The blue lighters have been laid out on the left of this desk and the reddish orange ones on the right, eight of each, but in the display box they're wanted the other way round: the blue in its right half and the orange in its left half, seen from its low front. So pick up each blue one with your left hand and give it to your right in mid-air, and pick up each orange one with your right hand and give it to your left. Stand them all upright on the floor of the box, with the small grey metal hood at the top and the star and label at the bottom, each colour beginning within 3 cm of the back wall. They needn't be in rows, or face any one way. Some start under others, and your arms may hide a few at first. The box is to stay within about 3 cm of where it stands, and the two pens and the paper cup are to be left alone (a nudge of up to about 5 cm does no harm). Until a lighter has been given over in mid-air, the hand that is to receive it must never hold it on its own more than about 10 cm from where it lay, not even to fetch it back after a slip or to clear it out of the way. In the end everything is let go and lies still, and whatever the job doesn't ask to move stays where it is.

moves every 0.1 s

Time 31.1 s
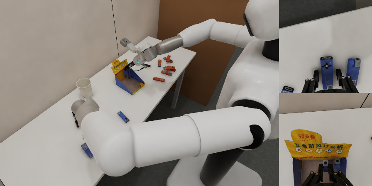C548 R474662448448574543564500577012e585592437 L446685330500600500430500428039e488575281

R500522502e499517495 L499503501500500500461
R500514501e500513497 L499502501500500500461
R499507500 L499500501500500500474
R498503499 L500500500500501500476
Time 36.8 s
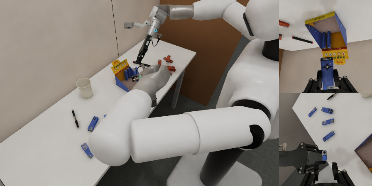C548 R496625416460564435476561575029e602571449 L494639406476561575407509463025e487573283

R498503496
R496507492
R494512488499499500500
R493513485
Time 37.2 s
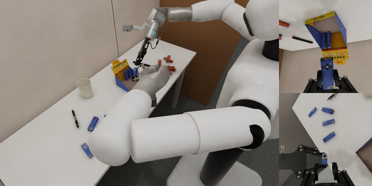C548 R494628413460564435476562575029e600572449 L494639406476561575407509463025e487573283

R494511487
R494509490e493499496
R495504492e494496496
R499506497
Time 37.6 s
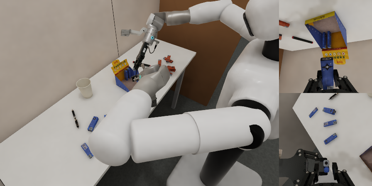C548 R492631409460563434475562574029e597573447 L494639406476561575407509463025e487573283

R499503500501500500471
R500502499500500500471
R500502500500500500483
R500501499500500500489
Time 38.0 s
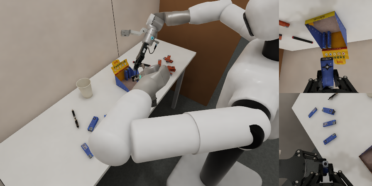C548 R492631409460564434475562575011e597573447 L494639406476561575407509463025e488573283

R500501499500500500489
R500501499500500500489
L500500500500500500516
L500500499500500500516
L502494493500500500513
Re498493498 L504489487
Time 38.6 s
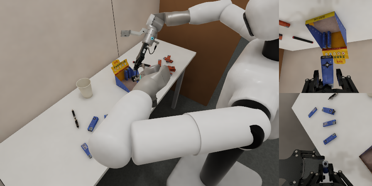C548 R492632409460563434475562575012e597573447 L495638404476561575407509463039e488573281

R499499507e497492497 L501492478499500499500
R498499514502501499490 L497498471497499499500
R496502520505508499490 L490510471493498497500
R497505521508512500490 L486519474491497496500
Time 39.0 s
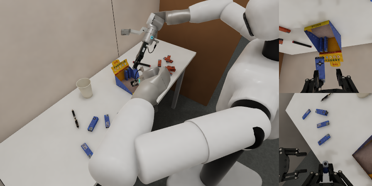C548 R491634415456568441482558580012e598571447 L493639394477567571408509462039e490572273

R500504519509514501490 L481524477489495495500
R499502516510515501490 L482526478487495493500
R500502515511515500490 L481525480486495493500
R499502516511515501490 L481525480485495494500
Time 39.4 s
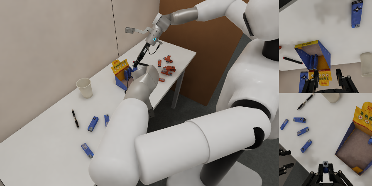C548 R490637424445576464502544590012e605569451 L486649384481581555412510454039e490572273

R499503516511515501490 L481526480485495494500
R501506517510515500490 L482526480485495494500e496504514
R502508518511516499490e505508503 L482526480485495494500e495505516
R502508518511516499490e502513503 L484525483486495493500
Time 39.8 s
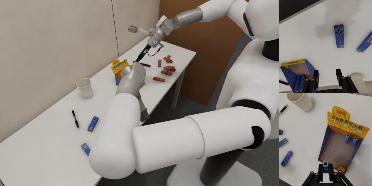C548 R491640433440580492524527593012e608569452 L480659376486592535416508446039e489572279

R499502504504508501490 L489516489491497496500
R499503506505508501490 L491515490491497496500
R499504514508513501490 L493517489489496495500
R500505507505509500490e496514500 L492513491491497497500
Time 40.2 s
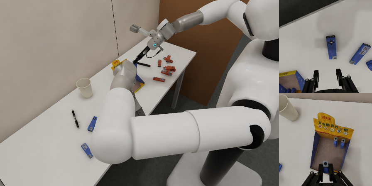C548 R490641437439579509537518591012e607571451 L476665373491597522419506441039e487572286

R502508507506509499490e494518500 L495511493491497496500
R500505508506511500490 L496512493489496495500
R499503504505509500490 L495511495490497496500
R499502504506509500490 L496510496493498497500
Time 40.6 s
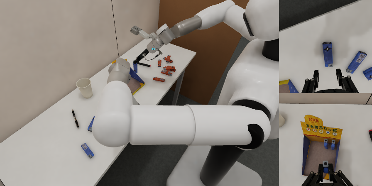C548 R490643442442578525550509586012e604576451 L475668371496599510422503437039e487572294

R500503505507511500490e488516495 L498509497494498498500
R501505504507510499490e487519494 L500509497493498497500
R499505502504509500490 L500509498494499498500
R498502504504508501490 L498509498496499499500
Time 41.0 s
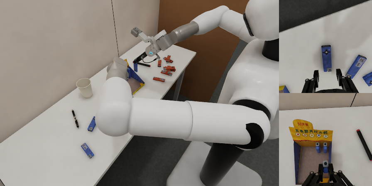C548 R491644444447575541562501578012e599581448 L475671370499600502424501435039e487572300

R499501502502504500490 L500507498
R500502500 L500504498
R501502501 L501502498
L500502498
L500501498
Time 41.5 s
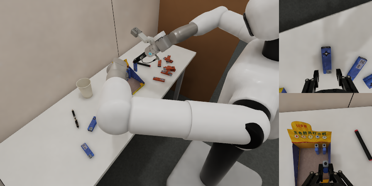C548 R490644444448574543564500577012e597581448 L475672370500600501424501435039e487573301

L500501499
hold
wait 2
R496507503 L500507500
R492514506 L500514500
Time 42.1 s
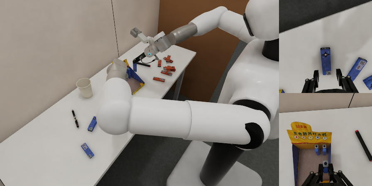C548 R489646445448574543564500577012e597582447 L474674370500600501424500435039e487574301

R491523508 L500520500
R490527509 L500523501
R493531507 L501521501
R496533505e496522495 L501518501
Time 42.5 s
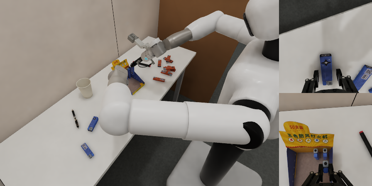C548 R485656449448574543564500577012e594586445 L474683369500600500424500435039e487578303

R498532503e497523495 L500512501
R499530500 L500507501
R498519500 L500503502500499500461
R499513500 L500501502500499500461
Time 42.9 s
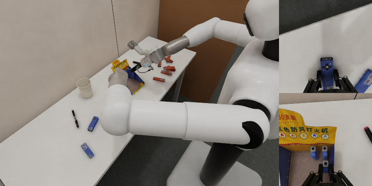C548 R484666449448574543564500577012e593593443 L474686370500600500424500435025e487580304

R500509500 L500500501501500500474
R501507500 L500500501501500500476
R501504500 L500500501500499500476
R501503500 L500500501500500500476
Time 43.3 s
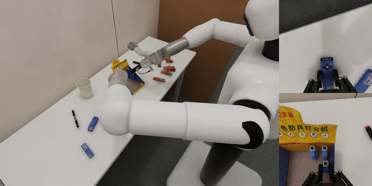C548 R484668449449574543564500577012e592594443 L474686370500600500425500434024e487580304

R500502500 L500492501
R500502500 L500485500
R501501499500500500514 L499478501501500501490
R501501499500500500507 L500476502502500501490
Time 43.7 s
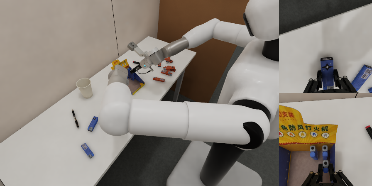C548 R484668449448574543564500577016e592594443 L475680370500600501424500435025e487577302

R501501500500500500505 L502476507505501502490
L503477510506502503490e500485489
R501492500 L505478512508503504490e500487487
R502484499 L505480513510503505490
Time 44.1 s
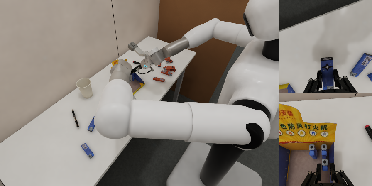C548 R485667449449575543564499577019e593593443 L476672374495599510422503437025e487573297

R500475497499499501511 L507481514511503505490
R499470496498498501511 L509481515511504505490
R500469493495493501507 L510482516511504505490
R500469490492488502500 L509482516511504505490
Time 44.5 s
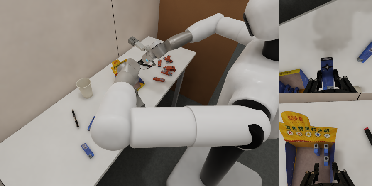C548 R487658446447577535558503582029e597588447 L479665380488596526419506442025e487572290

R501470489490486502500e525492515 L509483516511504505490
R501470487488485502500e524495513 L509483516511504505490
R502472486487485502500 L510483515511504505490
R503472486488485502500 L510483515511504505490
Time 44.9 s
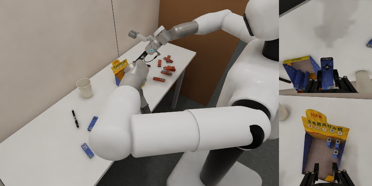C548 R488649440441580508538518591029e606585452 L483659386483589542415508448025e487572285

R502472485489484502500 L510483516511504505490
R502472486489484502500 L510483516511503505490
R502473487489485502500 L510484515510503505490
R502473486489485502500 L510485515510504504490
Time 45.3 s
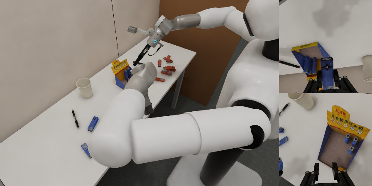C548 R491640433442579480515534593029e609582453 L486652393479580556412509454025e488572282

R503475485488485502500 L510485515511504504490
R503475485488485502500 L510485514511504505490
R503477483489485501500 L511485514510504505490
R503477480489485501500 L510485515510503504490
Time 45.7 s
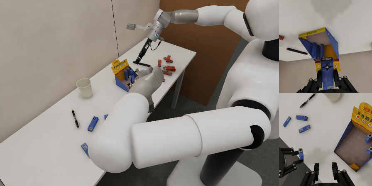C548 R494633425449573454493549587029e608581452 L490646399477569569409509460025e488574281

R504478480488485502500 L510485515508503503490
R504480480489485502500 L510485514507502503490
R504486484492490500500e488484494 L509486514505502503490e499505505
R503490487495493500500e492483496 L508489511502502501490e499505506
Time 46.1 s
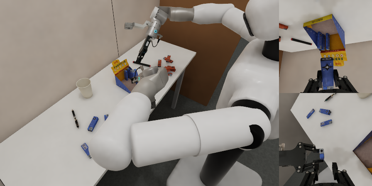C548 R496626417458564435477561576029e603578451 L493640405476562575407509463025e488575282

R502495496499497500500 L505494507
L500497503
hold
hold
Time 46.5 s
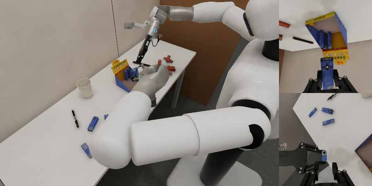C548 R496625416459564435476562575029e602576450 L494639406477561575407509464025e488575283

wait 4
R498504496
R496507492
R494511487
R492511485
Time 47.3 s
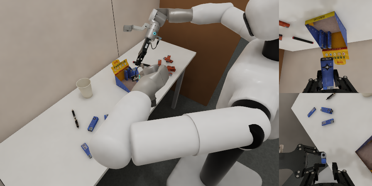C548 R494629414459564435477561576029e601577450 L494639406477561575407509464025e488575283

R493509486e492497496
R493506488e493495496
R497508495
R497504496
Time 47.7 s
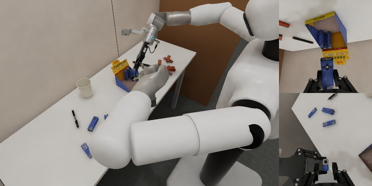C548 R492631410459564435476562575029e599576448 L494639406477561575407509464025e488575283

R498503497500500500471
R499502498499500500471
R500501499499500500483e499494499
R500501499500500500489e499494499
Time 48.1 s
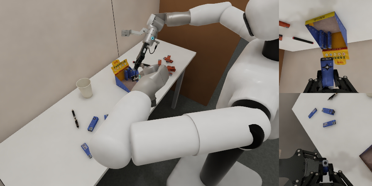C548 R492631410459563434476562575012e599576448 L494639406477562575407509464025e487575283

R500500499501500500489
R500500499500500500489
L500500499501499500516
L500499499501499500516
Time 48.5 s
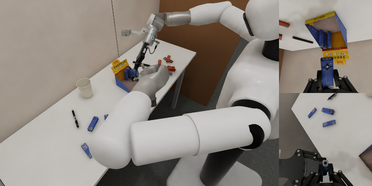C548 R492631409459564435476562575011e598575448 L494639406476561576407509464031e488575282

L503495493500500500514
L505490486
R498499503e497492497 L501488478
R497498506e495491496 L496490473499499500500
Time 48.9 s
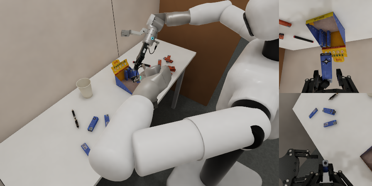C548 R492631409459563434476563574011e598574448 L495635399476562575407509464039e489574276

R497500510502501500490 L489498471497498499500
R497501511502502500490 L485504473496498498500
R497503510503504500490 L481509474495497497500
R498503510505506500490 L480510475494497497500
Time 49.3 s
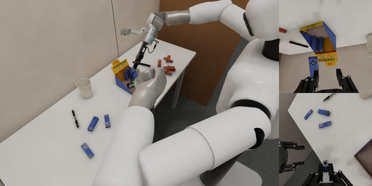C548 R491633413457566438480560578012e598573448 L489637389477567570408509461039e493574266

R499501509505507500490 L478511475493497497500
R497498507505508501490 L478511475493497496500
R496498507506509501490 L478511476494496496500
R497498506506509501490e509490503 L478511476494496497500
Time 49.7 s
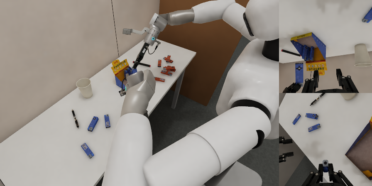C548 R490634417450571450491553584012e602572450 L480641379478575563410510457039e495575260

R497498506506509501490e508490503 L479512476493497497500
R500503509508509500490 L478512476493497496500
R500504509507509500490 L478511476494496496500e504506492
R500503508506508500490 L478511475494496497500e504507493
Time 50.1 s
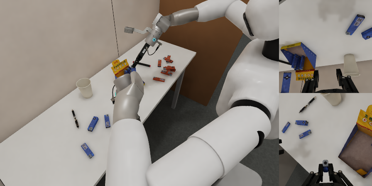C548 R489635420444575464502545590012e605569450 L472646369480581554413510452039e497575258

R500504508507508499490 L479512476494497497500
R499503509507509499490 L479512476493497497500
R499503508507509500490e503508503 L479512476493497497500
R499504507507509500490e503512503 L479512476493497496500
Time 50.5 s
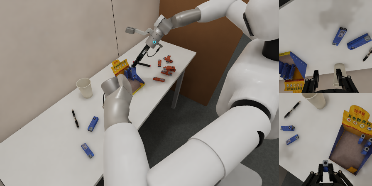C548 R489638424442579481515534593012e606569451 L464650360482587545415509449039e497576256

R498501504505509501490 L478512475493496496500
R497500505505509501490 L478512476494496497500
R497500505506508501490 L480512476494497497500
R498501505506508500490e496513500 L480513476493497497500
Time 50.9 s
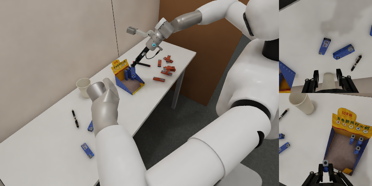C548 R488639427440580496528525593012e605571451 L455654350484592537418508444039e497576257

R499502506506509500490e495517500 L480513476493497497500
R497502504505509501490 L480513476493497496500
R497501503506508500490 L480514475493497496500
R497501504506508500490 L480513475493497497500
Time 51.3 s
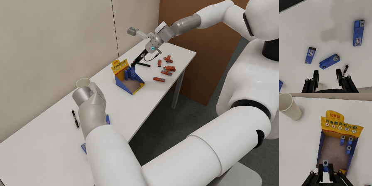C548 R487640430440579511540517590012e602576450 L447659340488596527420507440039e495576260

R497502506506509500490e491518496 L480513475492497496500
R499505507506509500490e491522496 L480513476492497496500
R497503504505509501490 L480514476493497497500
R497501505505509501490 L482514477493497497500e494492515
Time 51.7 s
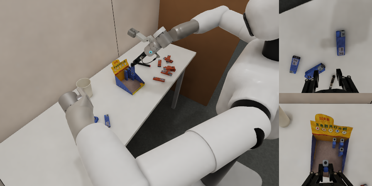C548 R487642434443578527552509585012e598581448 L439664331492598517423505437039e493576265

R498500503503505500490 L490510485495498498500e495489512
R499503505504505500490e493510496 L489507487495498499500
R499504507505507500490e491512494 L490508488495498498500
R498502501502505500490 L492507490496499498500
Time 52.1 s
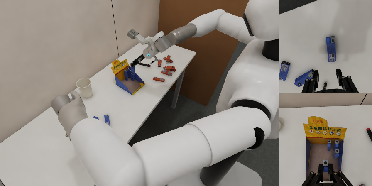C548 R487644435446576536558503581012e595584446 L435666326495599511424503435039e491573270

R498500504502504500490 L495508491496499498500e495492516
R498499506503505501490 L495509491495498498500e495491519
R498501505502504501490 L493507491494498499500
R499503504501502500490 L496507495496499499500
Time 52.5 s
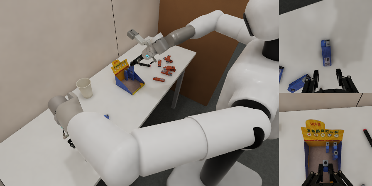C548 R486644437447575541562502578012e593584444 L433669324497600505426501433039e489571276

R500504507502502499490 L500509497496499498500
R500503506 L501509497497499498500
R500502504 L501509498498499499500
R500501502 L500509497498499499500
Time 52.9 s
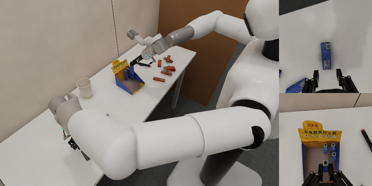C548 R486644438448574543564500577012e592584444 L433671324499600502427501431039e488572279

L500506498
L500504498
R501501502 L501503498
L501502499
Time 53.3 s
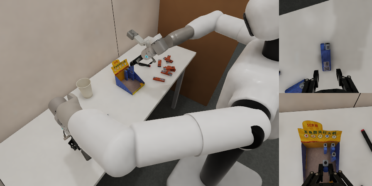C548 R486645438448574543564500577012e592584444 L433672324500600501427501431039e488572280

L501502499
L501502499
L501502499
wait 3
R496507502 L500507500
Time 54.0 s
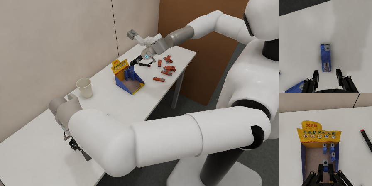C548 R485645439448574543564500577012e592585444 L433673323500600501427501431039e488573281

R492514505 L500513500500501500500
R490522508 L500520499
R490526509 L500524498
R493530507 L501522498
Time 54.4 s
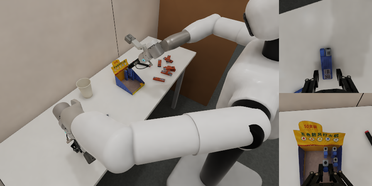C548 R481654442448574543563500577012e590588442 L433681323500600501427500432039e487576283

R495531504 L501518499
R497530502 L500512500
R498528502 L500508499
R499520501 L500503499500500500460
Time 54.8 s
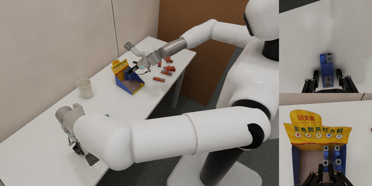C548 R480665443448574543563500577012e588593440 L433685323500600501427500432033e487578284

R500513501 L500501500500500500460
R499507500 L499500500500500500474
R499505500 L499500500500500500476
R499503499 L500500500500500500476
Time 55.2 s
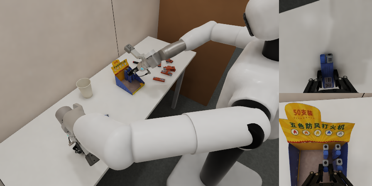C548 R480668443449574543564500577012e588595439 L433686323500600501426501432024e487578284

L500500499500500500476
L500491499
L500482500
R500501499500500500514 L501472506501499501490
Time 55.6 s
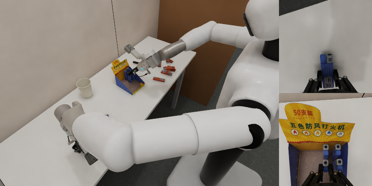C548 R480668443448574543564500577012e588595439 L434681323500600500427500432024e488576283

R500500499500500500507 L505468511502498502490
R500500500500500500505 L511472521505495502490
L515479527507493502490
R500492499 L517485530509492503490
